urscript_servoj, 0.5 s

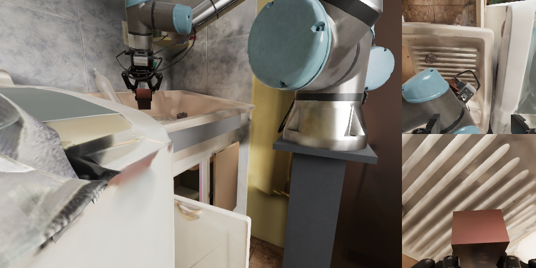R joints 121 -58 89 -129 -112 75, 577 177 646, 30 -26 -92, 70 71 3, 45. L joints 72 -126 112 -102 -82 -17, 374 270 964, 45 0 -89, -1 100 0, 88. Camera -3 688 660, 53 -82 -20, -84 -54 0
servoj([2.1076, -1.0103, 1.5529, -2.2482, -1.9525, 1.3076]) # right
rq_move(124) # right
servoj([1.2586, -2.1971, 1.9633, -1.7865, -1.4254, -0.2885]) # left
rq_move(0) # left

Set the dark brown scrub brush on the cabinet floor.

servoj([2.0871, -1.0781, 1.6418, -2.3097, -1.8866, 1.2282]) # right
rq_move(240) # right
